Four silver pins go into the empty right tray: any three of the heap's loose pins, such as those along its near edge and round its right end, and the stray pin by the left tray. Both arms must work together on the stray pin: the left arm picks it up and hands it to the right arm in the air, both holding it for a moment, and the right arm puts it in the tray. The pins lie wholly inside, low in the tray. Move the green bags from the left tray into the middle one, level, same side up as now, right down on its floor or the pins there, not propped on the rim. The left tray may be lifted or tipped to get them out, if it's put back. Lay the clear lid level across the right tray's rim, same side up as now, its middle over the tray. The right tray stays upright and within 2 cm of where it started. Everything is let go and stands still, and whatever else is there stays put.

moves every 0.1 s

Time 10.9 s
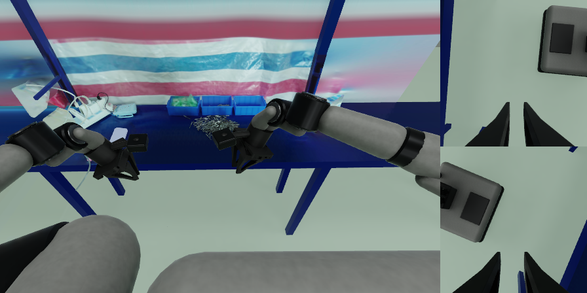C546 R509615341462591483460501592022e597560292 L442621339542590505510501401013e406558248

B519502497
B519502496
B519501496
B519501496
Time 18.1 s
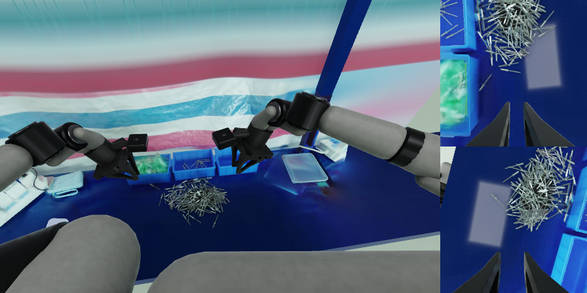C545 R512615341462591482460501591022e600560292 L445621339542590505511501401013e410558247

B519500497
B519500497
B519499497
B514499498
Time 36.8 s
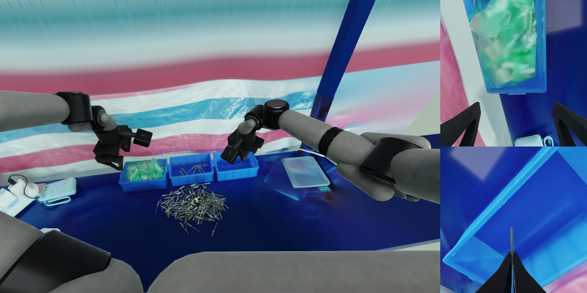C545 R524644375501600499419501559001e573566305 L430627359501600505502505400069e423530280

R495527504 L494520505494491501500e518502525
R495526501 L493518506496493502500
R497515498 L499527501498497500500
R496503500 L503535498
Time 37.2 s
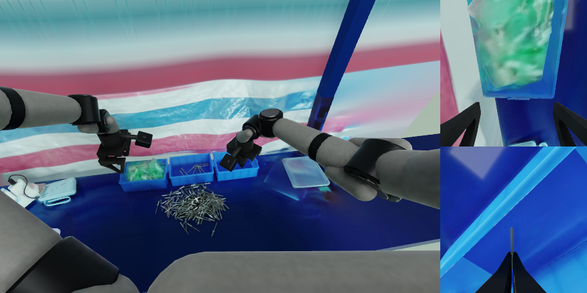C545 R523652375501600499419502559001e568567306 L426635361499600500511500401069e427532287

R496499502501499501519 L503526497e510510512
R497498502501499501519 L506511499e508500508
R498498502501500501514 L502499504
R498499502 L502497506
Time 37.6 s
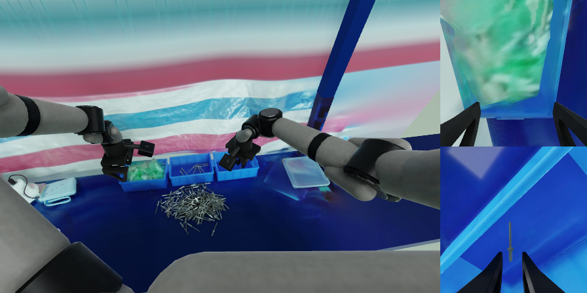C545 R522651376500600500419501558018e568567306 L427641358500600498510498401069e429535289

L502497505
L502498504
L502499503
R501487501 L502500502
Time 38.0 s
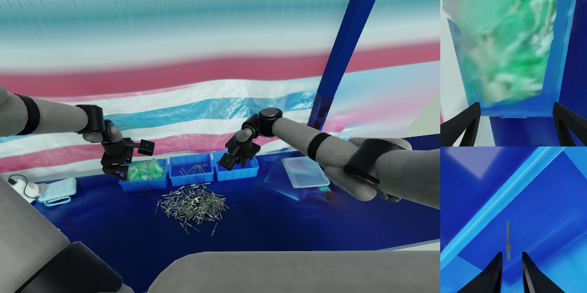C545 R522650376499600500419500559018e569567306 L427640359500600499511499401069e429534290

R501476501
R502473501
R504487499 Le505495505
R504491497 Le506494506
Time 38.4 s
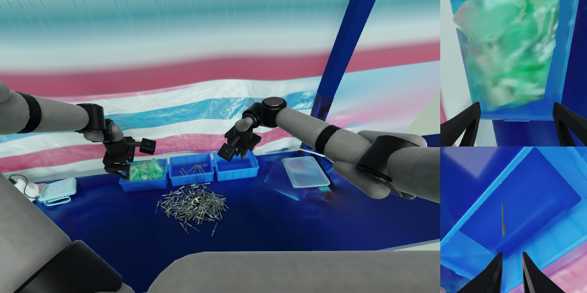C545 R521641377499600501419498559018e573565306 L429639360501600500510500401069e430534290

R503490497 L497500499
R502489498e505489503 L498502498
R502490499e504488503 L498502498
R502491500 L499502498
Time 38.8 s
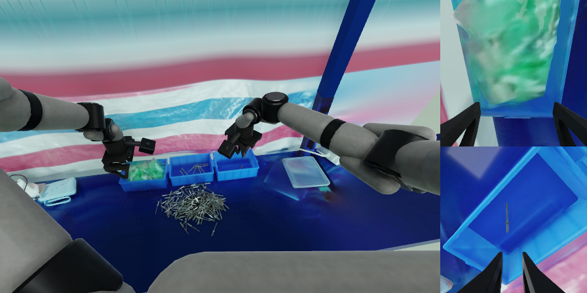C545 R521637376499600500419499559018e575562306 L428639360500600500510500401069e431533291

R503493500
R501495498
R501494498 Le505497504
R501495498 Le504497504
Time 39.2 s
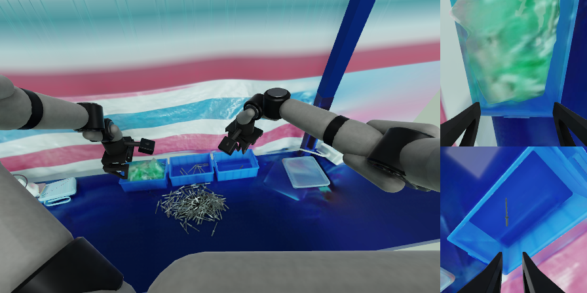C545 R521634377499600501419498559018e576561306 L428639360501600500511500401069e431532291

R501498498e501492502
R501501497e500493502
R502501499
R503501500
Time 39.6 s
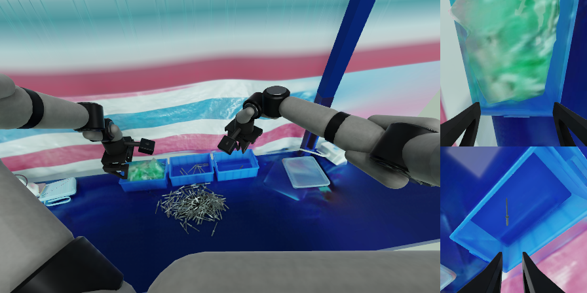C545 R521633376499600501419499558018e576559307 L428639360500600499510499401069e432532292

R502502499
R501502499
R501501499
hold
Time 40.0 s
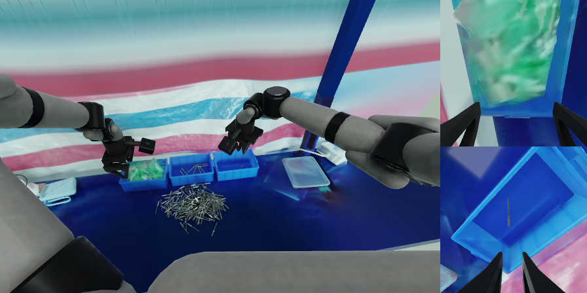C545 R522633376499600500419500559018e576559307 L428639360501600500510500401069e432532292

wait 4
L500504500
L500507501
L500511500
L500514499
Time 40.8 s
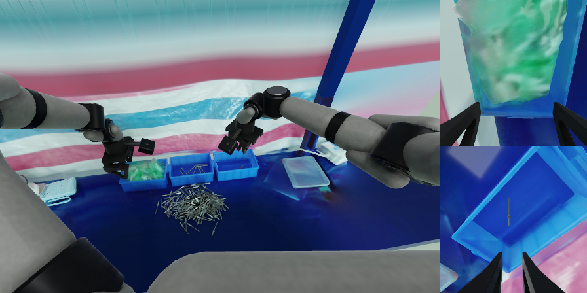C545 R522633376500600500419500559018e576559307 L427641361500600500510500401069e432533292

L501512497
L502508499
L502507502
L502509502
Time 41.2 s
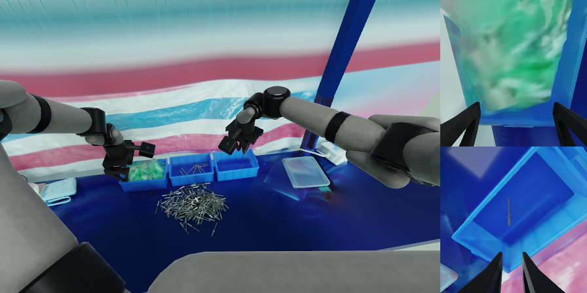C545 R522633376500600500419500559018e576559307 L427644360500600500511500401069e433535293

L503509500
L503508499
L502508500
L502507500
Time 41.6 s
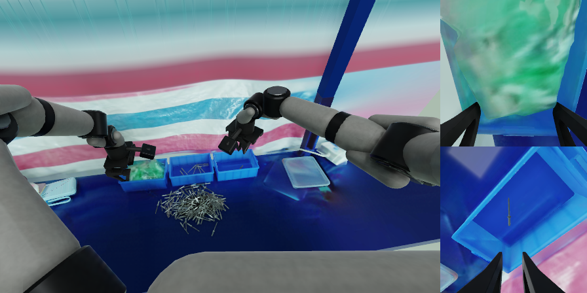C545 R522633376500600500419500559018e576559307 L427646361500600500511500401069e433537293

L502506499
L502504499499500500495
L502503499500500500495
L502502499500500500493
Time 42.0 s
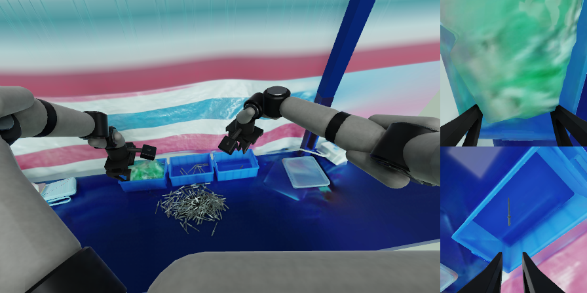C545 R522633376500600500419500559018e576559307 L427646361500600500510500401064e433537294

L501502500500500500493
L502502500500500500493
L501502499500500500493
L500502499500500500495
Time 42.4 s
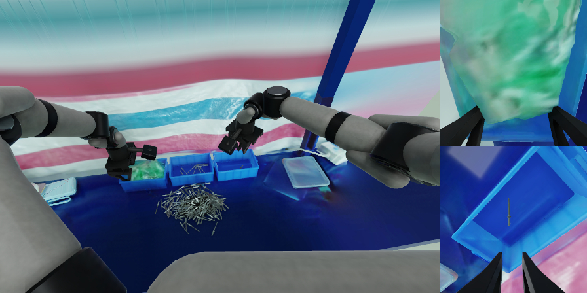C545 R522633376500600500419500559018e576559307 L428646361500600500510500401060e433537294

L500501499500500500495
L500501499500500500506
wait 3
L501490500
L501479500
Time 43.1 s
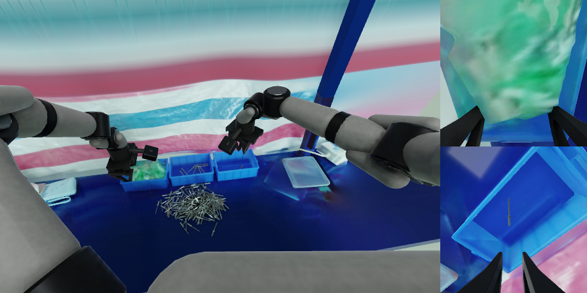C545 R522633376500600500419500559018e576559307 L430646360501600499509499400060e433536293

L497472502
L492466506
L492478504
L495491502
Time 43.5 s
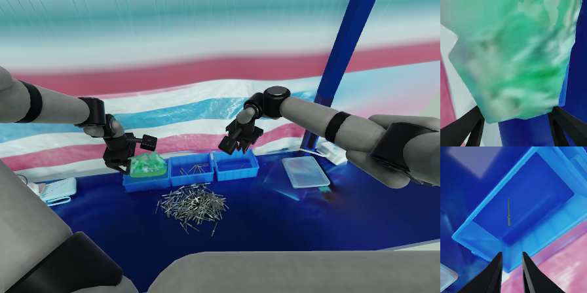C545 R522633376500600500419500559018e576559307 L430636361501600501509501400060e432529292

L494498500
L494499499
L496499499
L498500500
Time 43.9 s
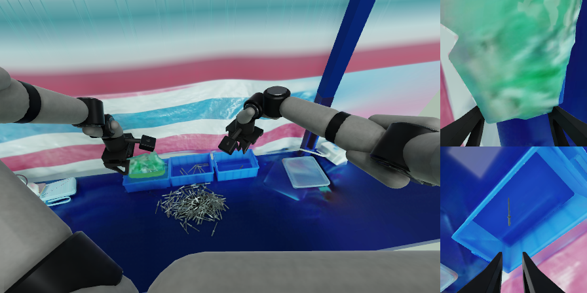C545 R522633376500600500419500559018e576559307 L429636361501600500509500400060e432529291

L498499501
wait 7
L502486500
L504472501
L519475507501499500500
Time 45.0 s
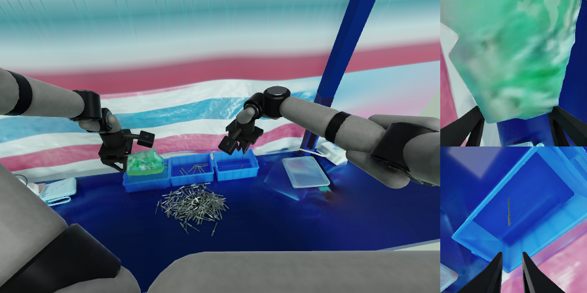C545 R522633376500600500419500559018e576559307 L429630360500600499511499401060e432525291

L532487509
L539498505
L539502504
L537502506501499499500e508506507
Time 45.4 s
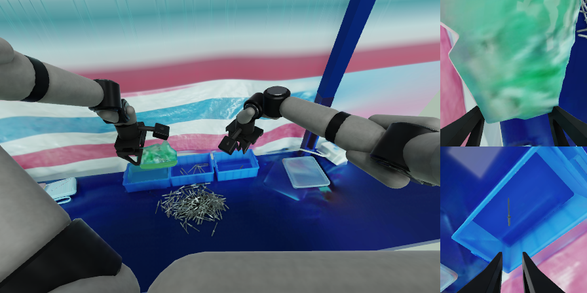C545 R522633376500600500419500559018e576559307 L442626363499600500512500401060e435522293

L538503506e507508507
L538506502499499499500
L538506502
L538504504
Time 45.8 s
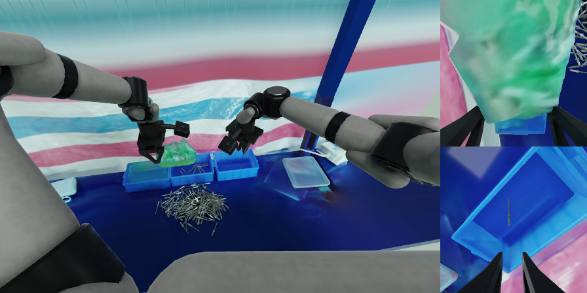C545 R522633376500600500419500559018e576559307 L456627365500600499513499401060e440524297

L534509505501500499500
L531517504e511519510
L520525501e507524508
L509528498
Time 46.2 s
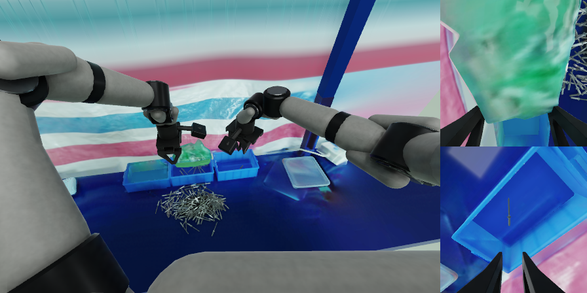C545 R522633376500600500419500559018e576559307 L466632367501600499513499401060e444529300

L501519498
L502517499
L502517501
L502516501
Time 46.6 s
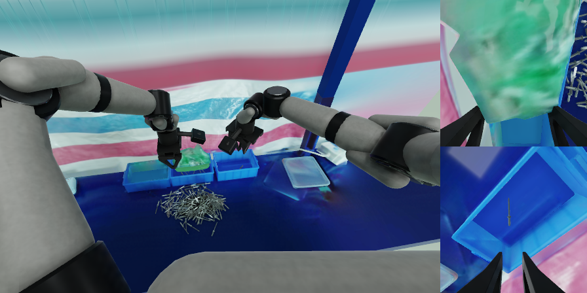C545 R522633376500600500419500559018e576559307 L465637367500600499515499401060e444533301

L504513498
L503511500
L503510502
L503512500
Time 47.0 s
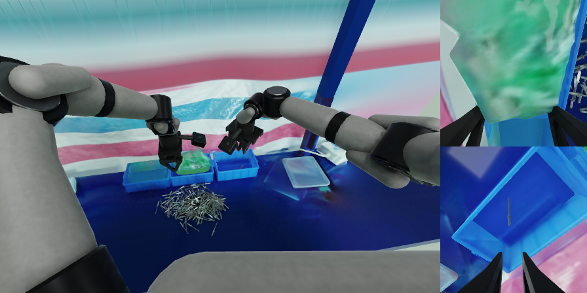C545 R522633376500600500419500559018e576559307 L465640367500600499515499401059e445535302

L503512499
L502512499
L503510500
L505507499
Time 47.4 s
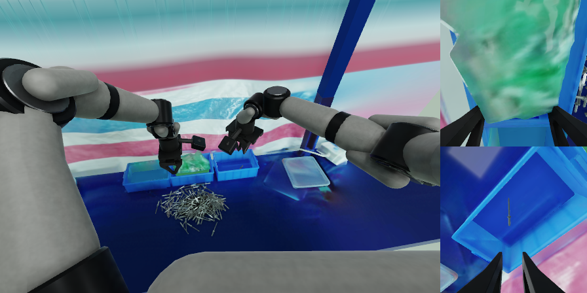C545 R522633376500600500419500559018e576559307 L465643367500600499514499401059e447536303

L505505500
L504504500
L504504499
L504504499
L504504499
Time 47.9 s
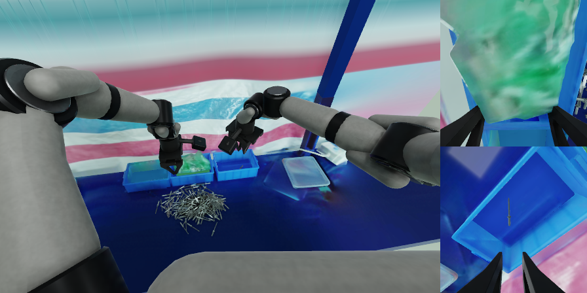C545 R522633376500600500419500559018e576559307 L465643367500600500514500401059e447536303

L503503499
L502502500
hold
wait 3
L500501500500499500515
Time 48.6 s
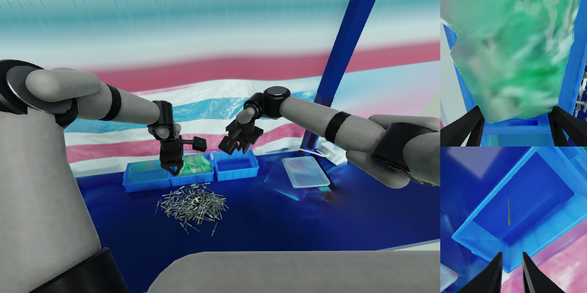C545 R522633376500600500419500559018e576559307 L466644367501600500514500401062e447536303

L500501500500499500515
L500501500500500501509
hold
hold
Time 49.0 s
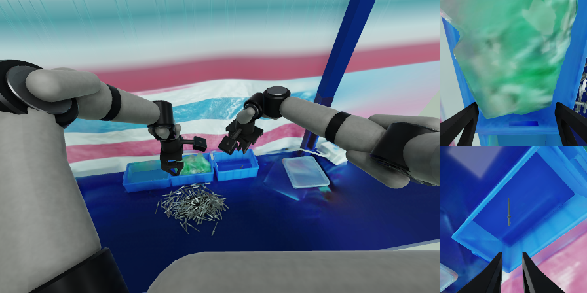C545 R522633376500600500419500559018e576559307 L466644367501600500514500401073e447536303

hold
L499495500
L499488500
L500478499
L498466503
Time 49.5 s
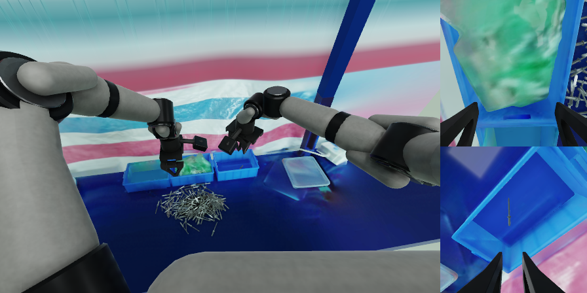C545 R522633376500600500419500559018e576559307 L466640366500600499513499401073e447533302

L498475504
L501488503
L502498499
L501500498
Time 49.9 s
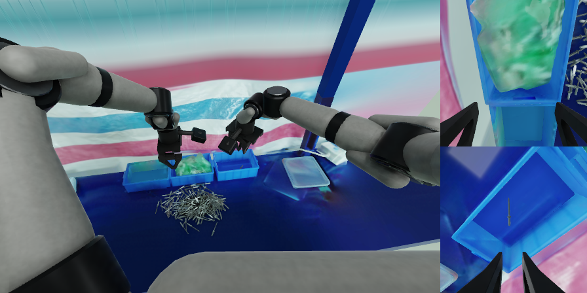C545 R522633376500600500419500559018e576559307 L465635368499600501513501401073e446529302

L501500498
L501500498
hold
hold
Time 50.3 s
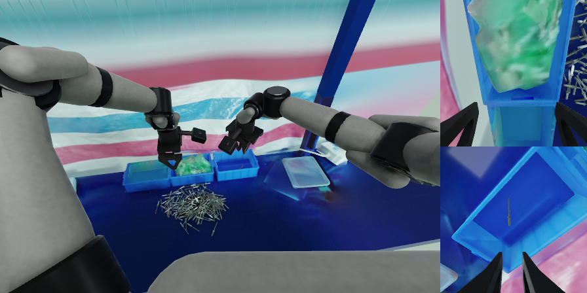C545 R522633376500600500419500559018e577559306 L466635367499600500513500401073e445529301

hold
R495501486500498500500 L493490496500500498500
R489501472500496500500 L485480491500500496500
R487503466499495500500 L480473494502500495500
R491505466499496499500 L472480494503499494500
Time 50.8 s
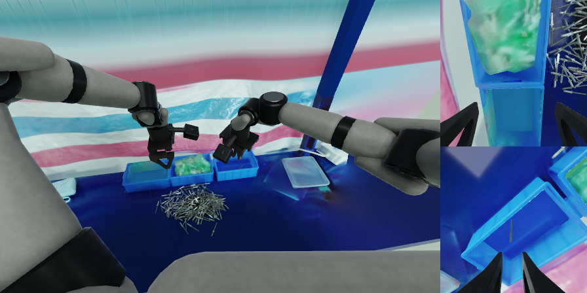C545 R517632366499600501416499554018e582559304 L461628363506600500514499401073e438525296

R492506465499496499500e514496494 L469489488502500493500
R489504464499496500500e511494495 L466495484501500492500
R489501469500496500500 L468495483501500492500
R489498472501496500500 L469492486502500492500
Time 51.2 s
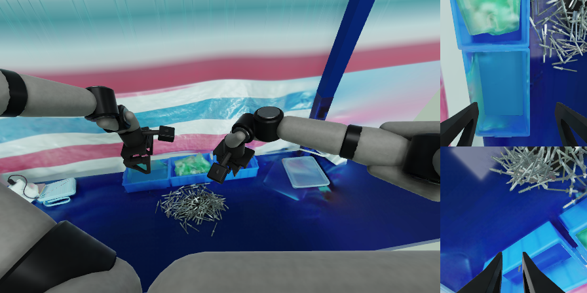C545 R513634352500600500413500549018e586559302 L448626356516599501514498401073e427524284

R488500470500496500500 L470490487503501491500
R489502468500496500500 L469491486502500491500
R489502469501496500500 L469493485502500492500
R489502468500495500500e502495499 L470492486502501492500
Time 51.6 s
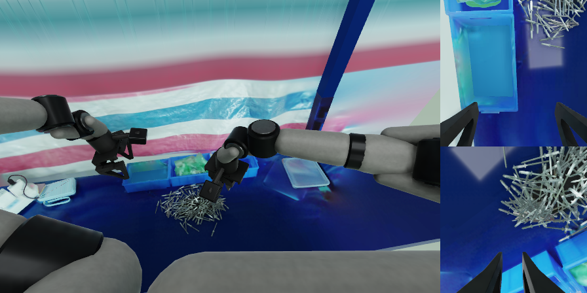C545 R507634338500600500410500543018e588558301 L436624348528596502514498401073e419526273

R489502468500495500500e500494500 L469492486502500492500
R488499470501496500500 L468491488503500492500
R486498471501496500500 L469491488503500492500
R489508475501496500500 L469491487503500492500
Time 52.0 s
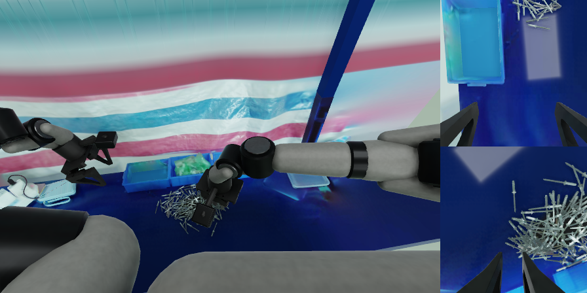C545 R504635325500600500407500537018e588558300 L423621341540592504514498401073e414529263

R492514481501497500500 L471491488503501493500
R492515484 L475492491502501495500
R492513487500498501500 L481493493502501496500
R494513494e493504501 L490497495
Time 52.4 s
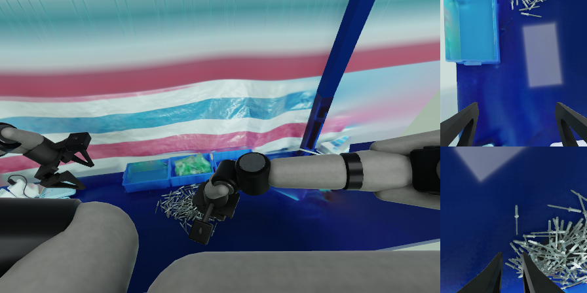C545 R502640319500600500406500535018e587560300 L414619337546589506513500401073e413529261

R497515499e494504501 L497500498
R498514500
R496510500
R496510498
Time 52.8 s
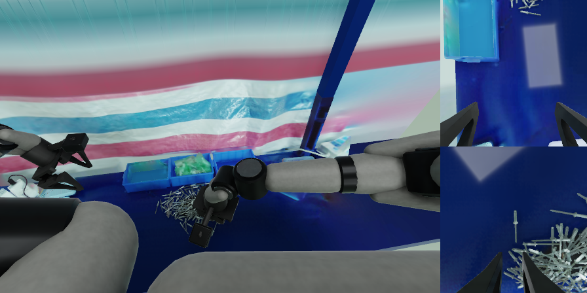C545 R502644320501600500406500535018e585561300 L414619337546589506513500401073e413529260

R498510499
R498510499
R497510498
R497508497
